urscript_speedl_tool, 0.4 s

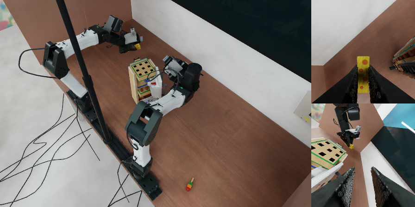R 74 721 766, -45 4 89, 66 -65 37, 36. L -115 802 970, 64 67 38, 12 40 -91, 22. Camera 1070, 0 81 59, 100 0 0

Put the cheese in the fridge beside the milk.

speedl(in_tool([0.001, -0.001, -0.002, 0.01, 0.00, 0.00]), a=5) # right
rq_move(150) # right
speedl(in_tool([0.137, 0.047, -0.013, -0.22, 0.23, 0.59]), a=5) # left
rq_move(255) # left
